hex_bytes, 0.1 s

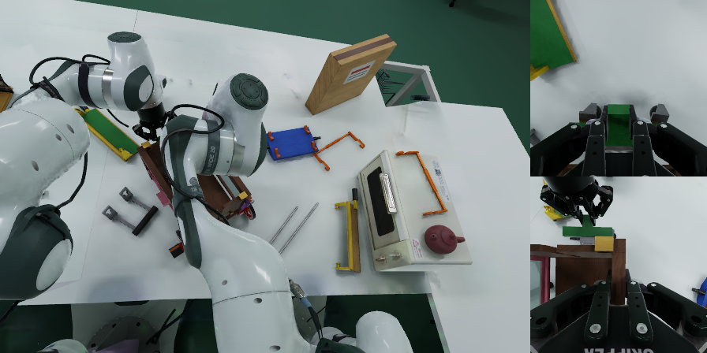R -46 656 427, -25 92 31, 79 1 62, 17. L -194 792 489, 11 98 -15, 80 0 60, 25. Camera 868, 17 89 43, 98 -19 0

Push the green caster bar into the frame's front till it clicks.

800800800800800800FF5800800800800800800FFF
